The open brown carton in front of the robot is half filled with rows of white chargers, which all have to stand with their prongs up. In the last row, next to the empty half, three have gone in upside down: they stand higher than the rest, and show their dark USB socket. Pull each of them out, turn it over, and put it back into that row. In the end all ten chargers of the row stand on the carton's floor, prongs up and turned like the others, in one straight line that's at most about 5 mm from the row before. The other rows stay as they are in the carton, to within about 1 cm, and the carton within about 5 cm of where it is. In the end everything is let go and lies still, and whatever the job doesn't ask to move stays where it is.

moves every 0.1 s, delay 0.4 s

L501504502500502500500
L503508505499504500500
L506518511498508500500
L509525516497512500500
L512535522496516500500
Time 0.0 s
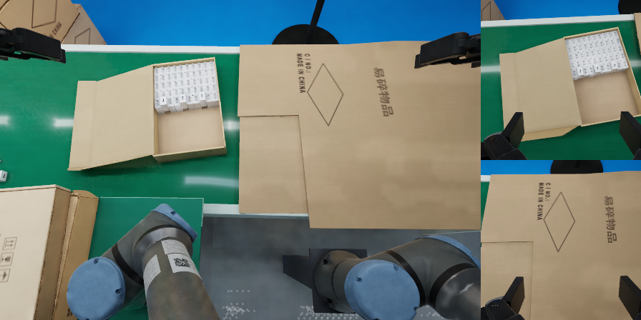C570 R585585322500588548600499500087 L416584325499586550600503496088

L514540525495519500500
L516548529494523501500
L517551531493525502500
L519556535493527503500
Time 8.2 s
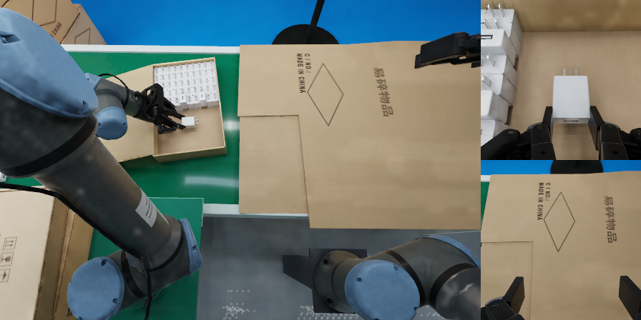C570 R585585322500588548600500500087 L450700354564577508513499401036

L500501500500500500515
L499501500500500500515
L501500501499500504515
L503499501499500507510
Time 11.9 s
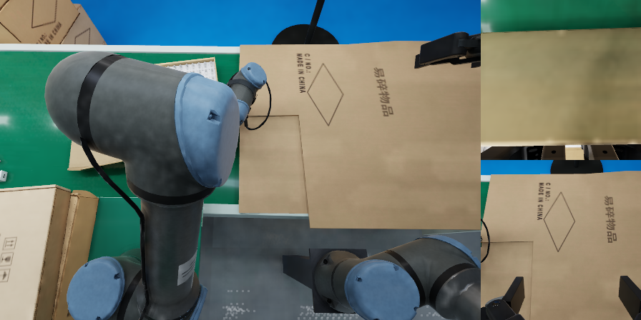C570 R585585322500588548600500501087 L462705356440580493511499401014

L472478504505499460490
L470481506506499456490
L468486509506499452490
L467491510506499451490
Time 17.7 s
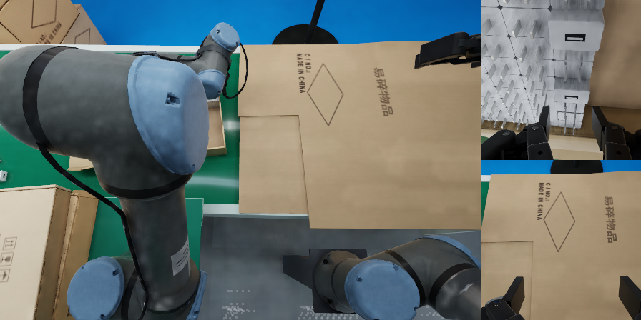C570 R585585322500588548600500501087 L447688376436577499513509401042

hold
hold
hold
hold
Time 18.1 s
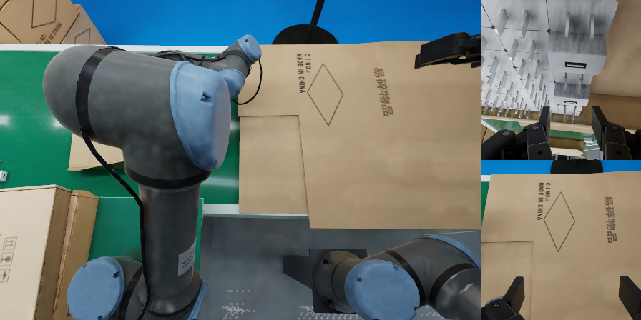C570 R585585322500588548600500501087 L449689376426567497513510401042

L499502501
L498504501
L498507500
L499508500
L500509497
L500508496
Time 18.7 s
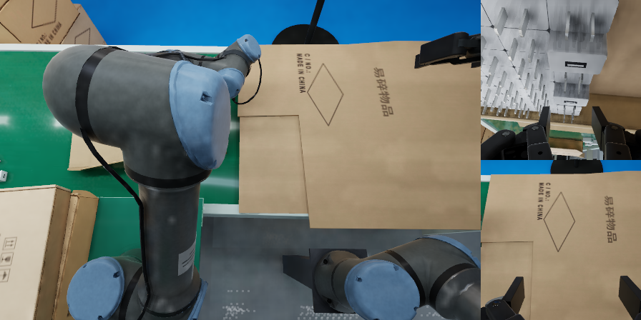C570 R585585322500588548600500501087 L448689376426567497513510401042

L500507495
L500507496
L501506498
L501504499
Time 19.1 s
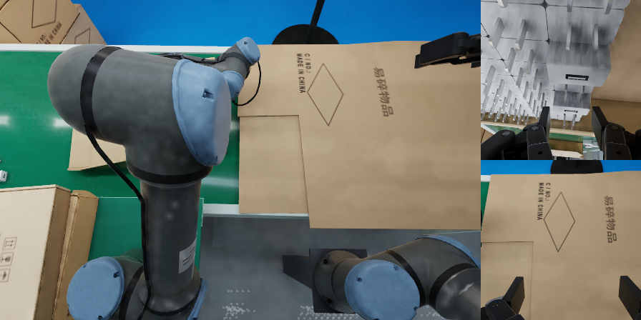C570 R585585322500588548600500501087 L448692376426567497513510401042

L501502499500501500460
L500500500500501500460
L500500499500500500460
L500500499500500500465
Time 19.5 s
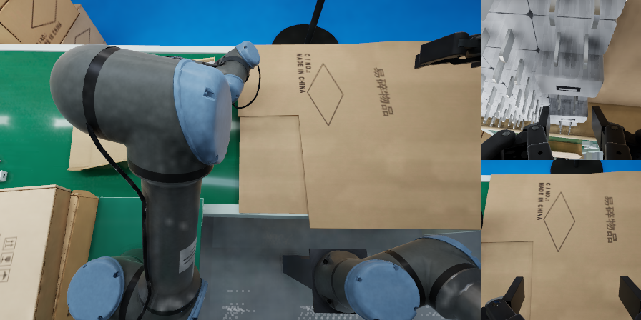C570 R585585322500588548600500501087 L448694375426567497513510401042

L499499500500500500465
L497499500500500500465
L496499499
L495499500
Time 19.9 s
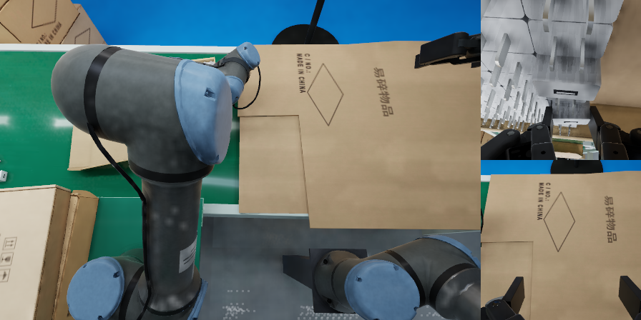C570 R585585322500588548600500501087 L448694375426567497513510401036

L498496500
L500493500
L502488499
L502484499
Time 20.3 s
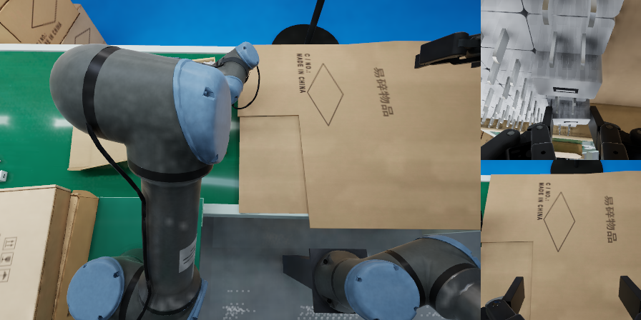C570 R585585322500588548600500501087 L447694375426567497513510401036

L502480499
L501479499
L501480498501501499490
L500481496500501498490
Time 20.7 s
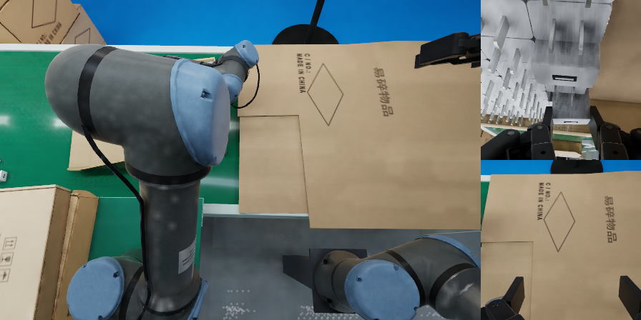C570 R585585322500588548600500501087 L447691374426567497513509401036

L500486491500501490490
L500491487500501482490
L500499483502502471490
L501503481502503466490
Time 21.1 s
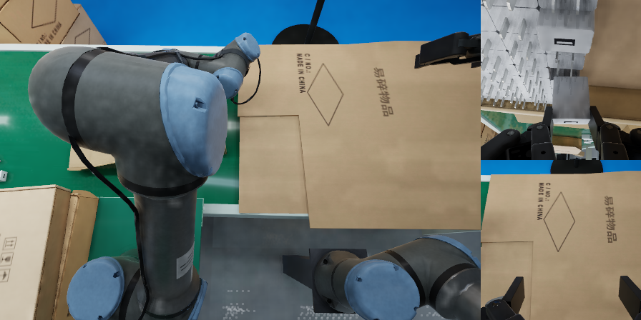C570 R585585322500588548600500501087 L448684374427568497513510401036

L500510479502503459490
L501513478502503456490
L501518478503502453490
L502519479504501452490
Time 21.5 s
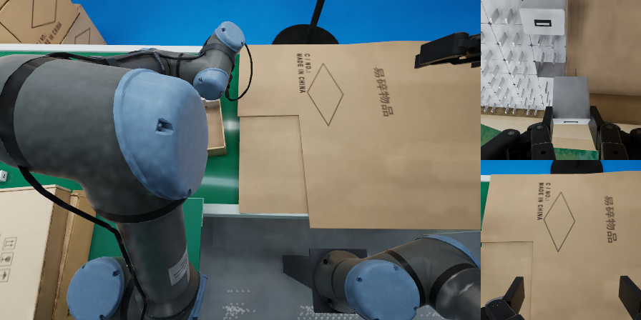C570 R585585322500588548600500501087 L448682368451587500513507401036

L502522481504501454490
L502522483503501456490
L502523488503500462490
L501524491503500466490
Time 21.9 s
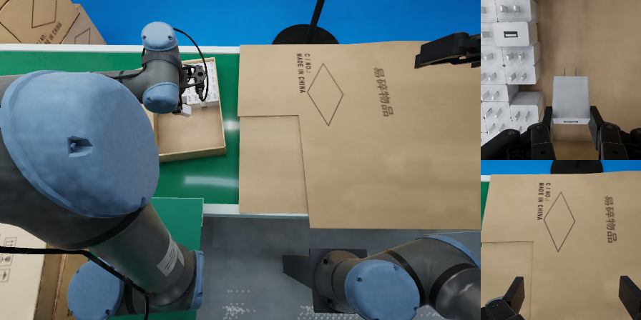C570 R585585322500588548600500501087 L448687361500600503512503401036

L501523495503500476490
L501522498502500483490
L501518499500500492490
L500515500500500497490
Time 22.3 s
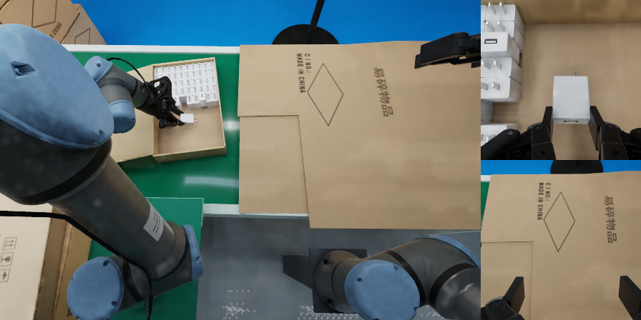C570 R585585322500588548600500501087 L449695355551585506513500401036

L500509500
L500506500
L500502499500500500515
L500501499500500500515
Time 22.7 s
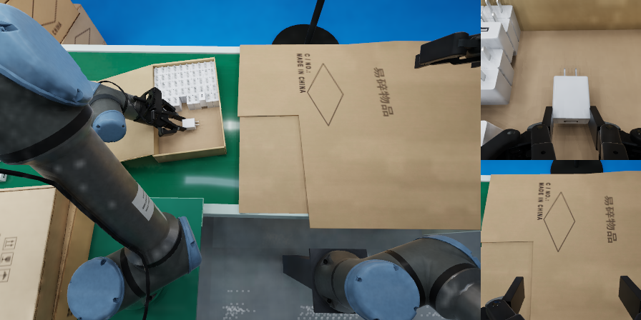C570 R585585322500588548600500501087 L450703354568573508512499401036

L502500499499500504515
L503499500499500507510
L507497501498500516500
L509497501497500522500
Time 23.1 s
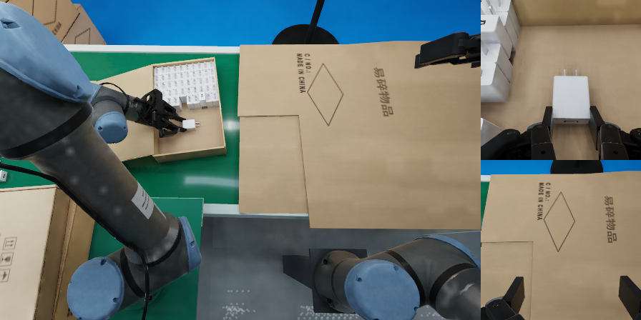C570 R585585322500588548600500501087 L449704354567574508512500401038

L514497501496500530500
L514498502496500534500
L515498504496500537500
L515499504495500539500
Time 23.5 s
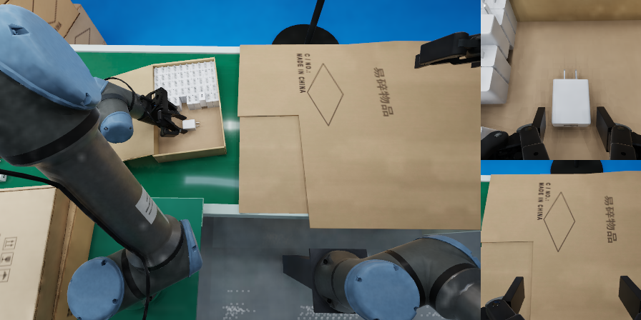C570 R585585322500588548600500501087 L452704355554584506513500401050

L516499503495500538500
L516500502495500537500
L514499502496500532500
L512499502497501529500
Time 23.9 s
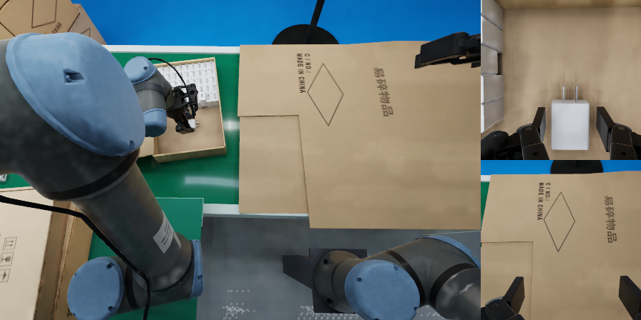C570 R585585322500588548600500501087 L457703355512599501513499401050

L508500501498501520500
L506500501498500514500
L503500500499500506500
L502500500500500503500
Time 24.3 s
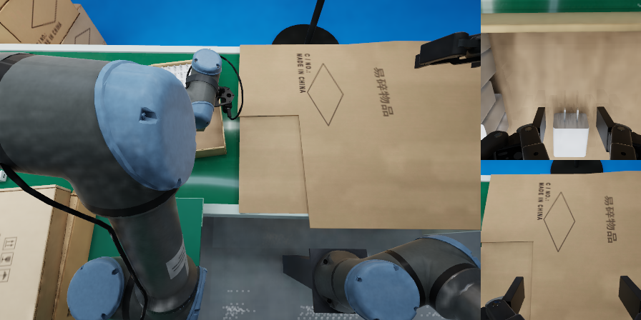C570 R585585322500588548600500501087 L462703356473596496513499401050

hold
hold
hold
hold
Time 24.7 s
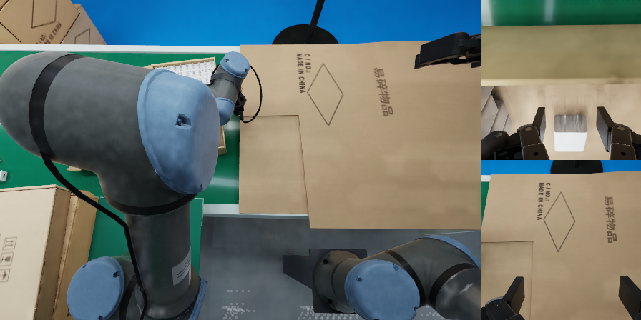C570 R585585322500588548600500501087 L464703356458590494513499401050

L499501500499500503474
L498502500499501506474
L497504500498501511475
L496505500498502514490
L496504500499501513500
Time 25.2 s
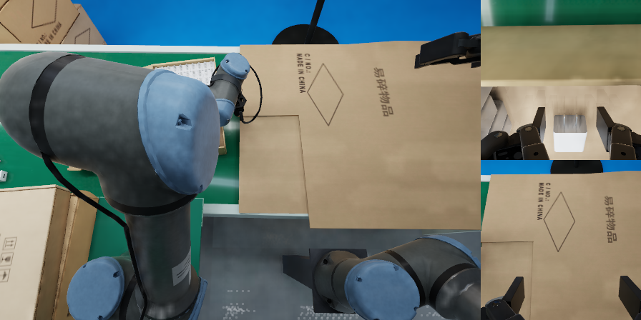C570 R585585322500588548600500501087 L464703356457590494512500401049

L497503500499501511500
L498502500500500505476
L499501501499500502476
L499500500500500500477
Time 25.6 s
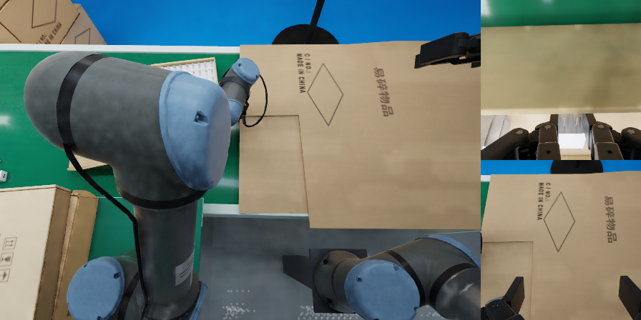C570 R585585322500588548600500501087 L462705356443582493511499401024

L499499500500500500486
L500496500500500500486
L500493500500500499486
L498486501501500492490
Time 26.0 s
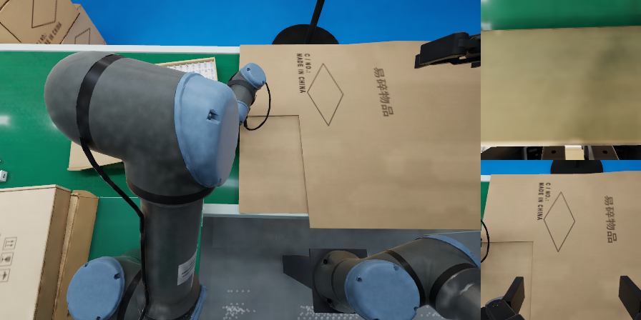C570 R585585322500588548600500501087 L462705356440580493511499401014

L496481501502500485490
L492478501503500474490
L491477502504499468490
L488478506505499460490
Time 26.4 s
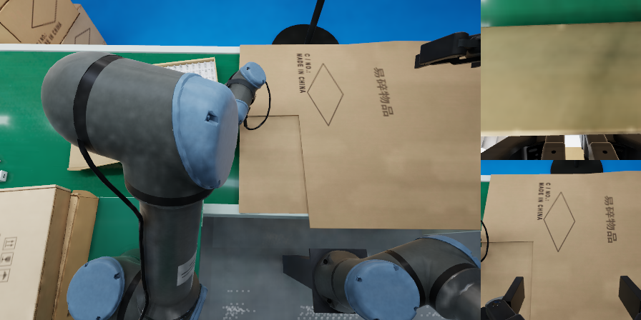C570 R585585322500588548600500501087 L462704355441580493510499401014

L488480509505499456490
L487487512506499452490
L487492513506499451490
L486497513506499452490
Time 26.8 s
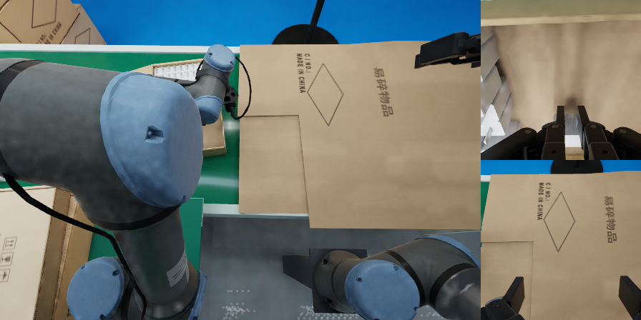C570 R585585322500588548600500501087 L459695356476597497511499401014

L486498513506499454490
L488501511505499460490
L489501511504499465490
L492501509503500475490
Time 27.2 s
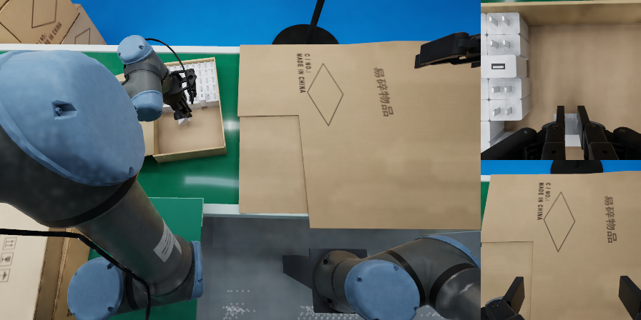C570 R585585322500588548600500501087 L455692360530595503512500401014

L493501507502500482490
L497501503501500492490
L498501501
hold
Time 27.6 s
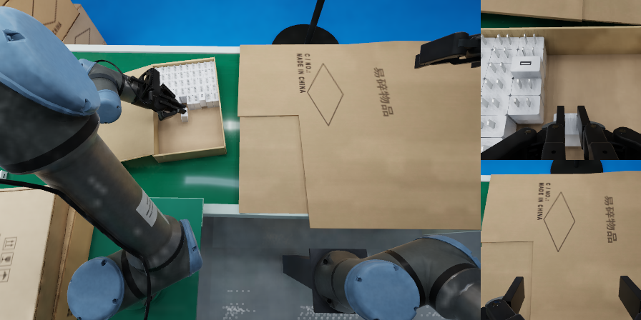C570 R585585322500588548600500501087 L451692364572569508512499401014

hold
hold
L500500501
L500500502
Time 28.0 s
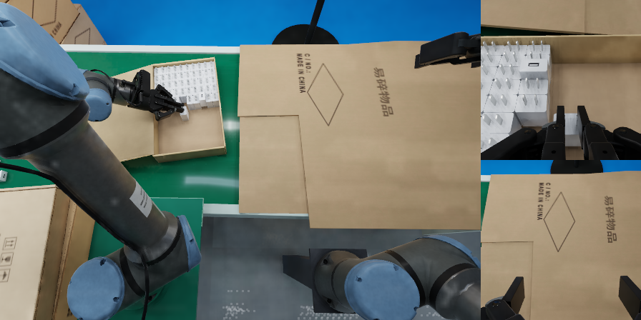C570 R585585322500588548600500501087 L450692365579560509512499401014

L500500503
L500500504
L500500506
L500500507
L499500509
L499500511
L498500514
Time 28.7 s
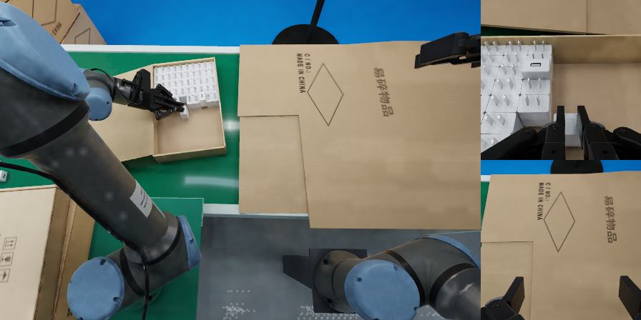C570 R585585322500588548600500501087 L450692366579561509512499401014

L499501515
L498501515
L499501514
L499501511
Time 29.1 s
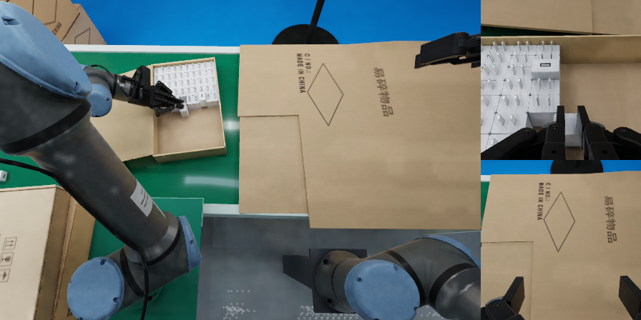C570 R585585322500588548600500501087 L449692370579561509512499401014

L500501508
L500501504
L500501502
hold
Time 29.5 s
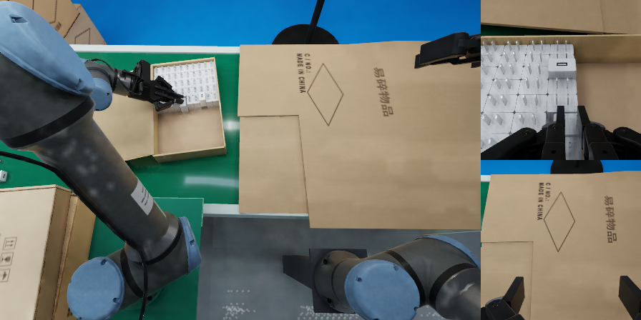C570 R585585322500588548600500501087 L448692375579561509512499401014

hold
hold
hold
L500499501500500500514
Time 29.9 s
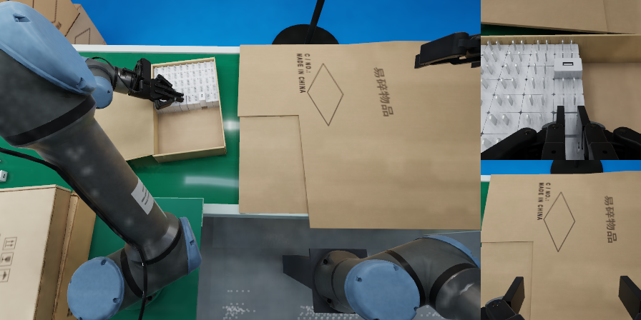C570 R585585322500588548600500501087 L448692376579561509512499401014

L500499500500500500512
L500495500500500501512
L500492500500500501505
L503488500500500507500
L505488500499500513500
L509490501499500523516
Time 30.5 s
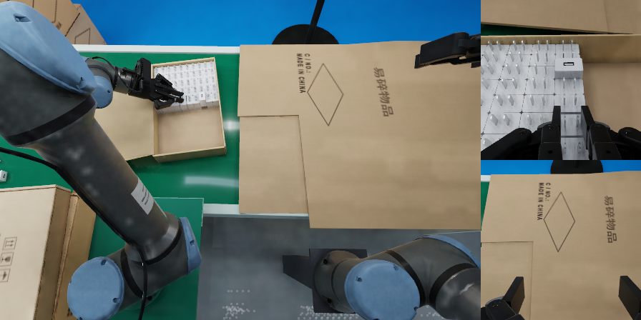C570 R585585322500588548600500501087 L448692376579561509513499401024

L510495501498500529516
L513498501498499537515
L514499501497499541500
L516499502497498546500
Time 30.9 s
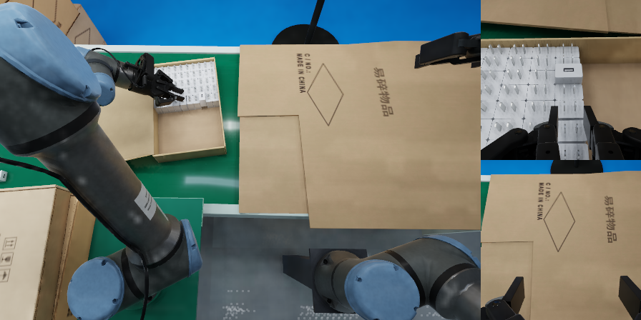C570 R585585322500588548600500501087 L450689377572569509513500401026

L516499503497498547500
L516498503498498548500
L516499502497498548500
L516499502497497546500
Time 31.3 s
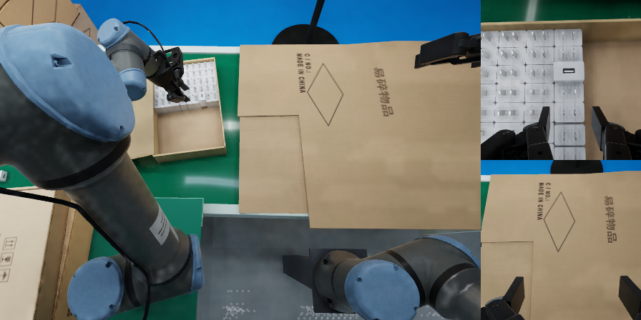C570 R585585322500588548600500501087 L454688377533594506513502401042

L515499502497496543500
L513500502498497536500
L511501502498497532500
L508501501498498522500
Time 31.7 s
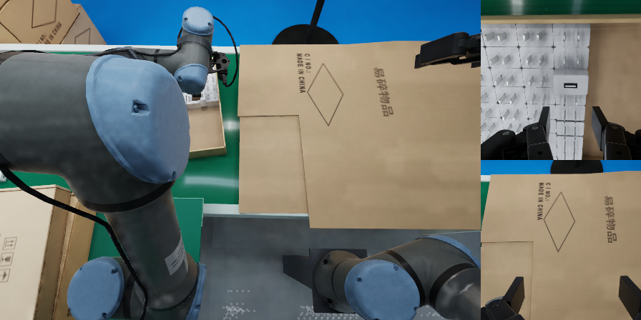C570 R585585322500588548600500501087 L461688378465594502513507401042

L506501501499498516500
L502500500499500507500
hold
hold
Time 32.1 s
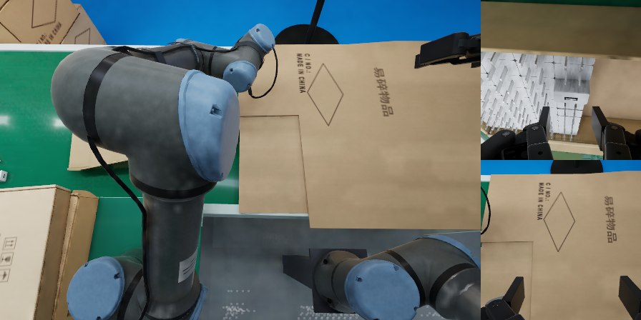C570 R585585322500588548600500501087 L465688378433574498513509401042

hold
hold
L499502500
L498504500
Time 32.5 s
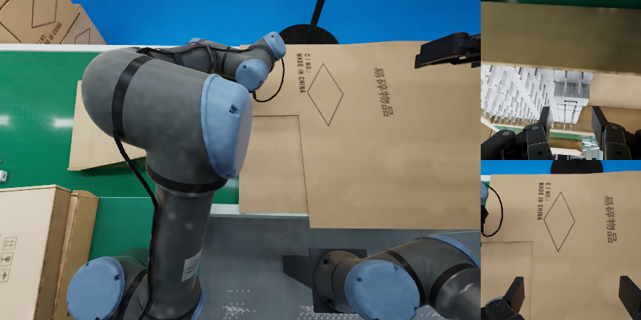C570 R585585322500588548600500501087 L466688378426567497513510401042

L498507500
L498509499
L499510498
L499509496
L500508496
L500507497
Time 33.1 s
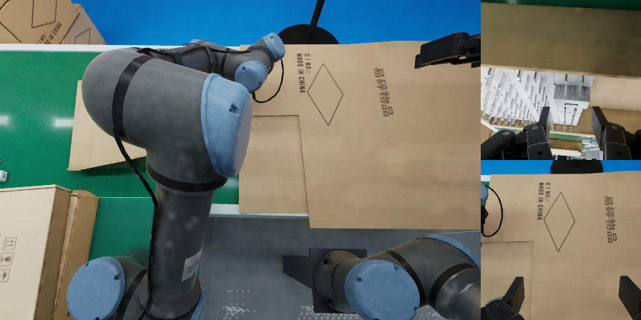C570 R585585322500588548600500501087 L465690378426567497513510401042

L501506498
L500505499
L500503499500500500460
L500501499500500500460
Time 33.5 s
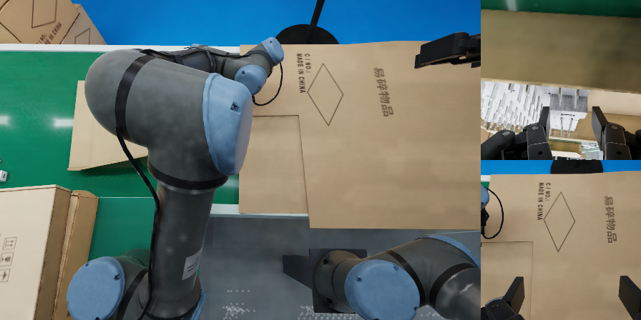C570 R585585322500588548600500501087 L465692377426567497513510401042

L500500499500500500460
L500500499500500500464
L499500499500500500464
L497499499500500500464
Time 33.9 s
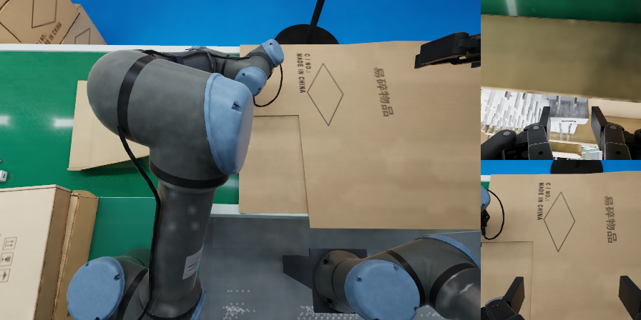C570 R585585322500588548600500501087 L465694377426567497513510401038

L496499499
L495499500
L498497500
L500494500
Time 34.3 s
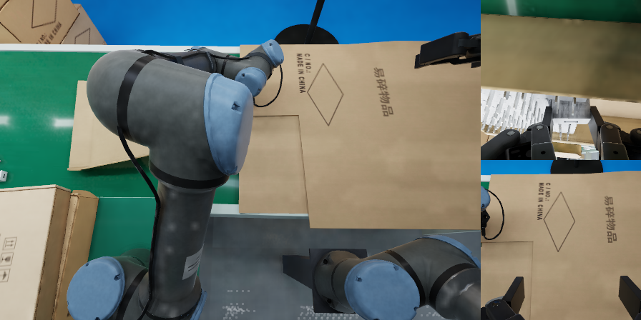C570 R585585322500588548600500501087 L465694377426567497513510401036

L502488500
L503484500
L503480500
L502478499
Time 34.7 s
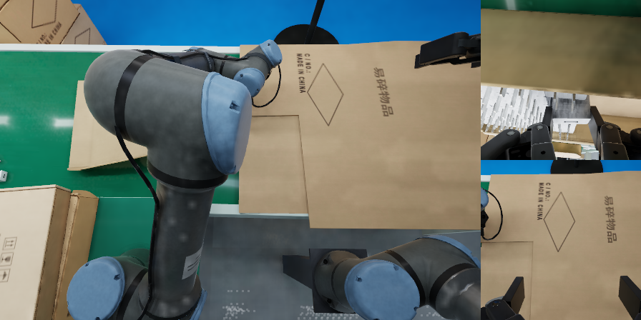C570 R585585322500588548600500501087 L464693377426567497513510401036

L500479498501500498490
L498480496500500497490
L493486491500501490490
L489490487500502483490
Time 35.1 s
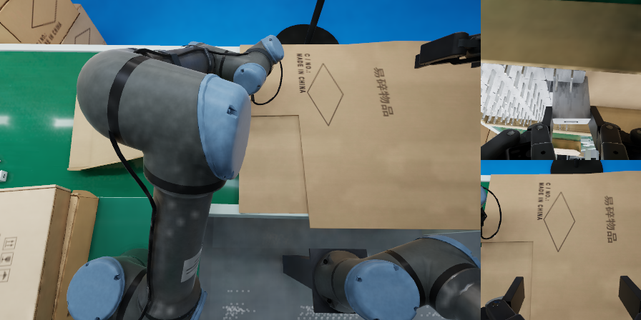C570 R585585322500588548600500501087 L465687376426567497513510401036

L485498482502503472490
L484502480502503466490
L481509477502503459490
L481513476502502455490
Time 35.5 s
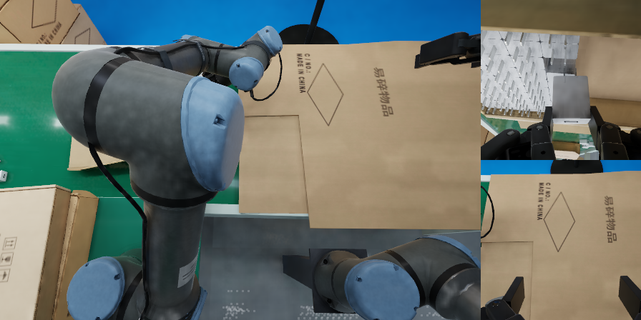C570 R585585322500588548600500501087 L463682374431573497513509401036

L481518476503502453490
L483519477504501452490
L485521480504501454490
L486522482504501455490
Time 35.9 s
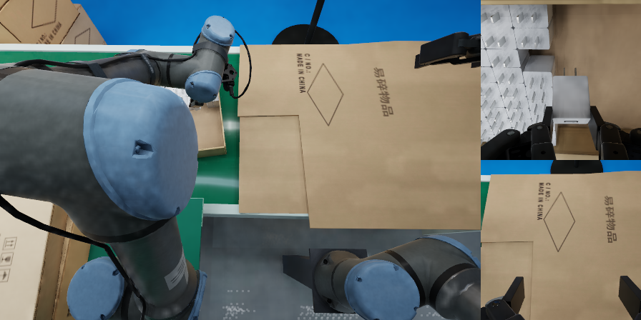C570 R585585322500588548600500501087 L457684366470595501512505401036

L490523487503501462490
L493523490503500466490
L498522496502500476490
L499521498502500483490
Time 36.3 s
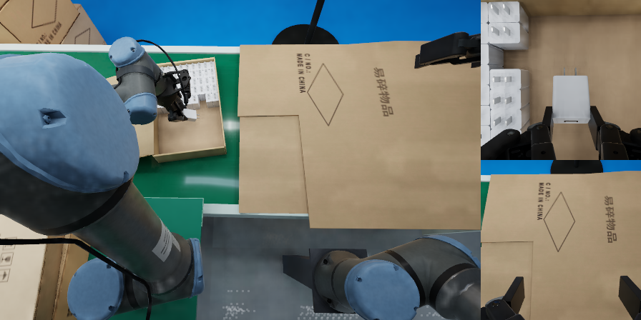C570 R585585322500588548600500501087 L451691357529595505513501401036

L501518500501500493490
L499514501
L500509501
L500505500
